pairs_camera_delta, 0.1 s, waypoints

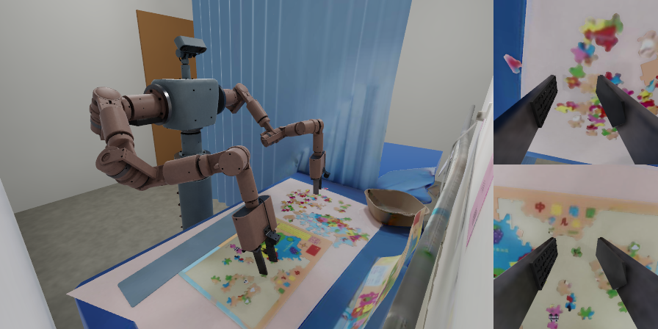R 61 287 694, 25 95 17, -56 28 -78, 50. L 355 124 1205, 8 94 33, -48 33 -82, 51. Camera 557, 0 -94 -34

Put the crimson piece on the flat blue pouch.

R: position x=+0 y=+0 z=+1 rotation rx=+0.1 ry=-0.2 rz=-0.1 grip=+1 | L: position x=+56 y=-19 z=+52 rotation rx=+0.4 ry=-15.2 rz=-2.1 grip=-1
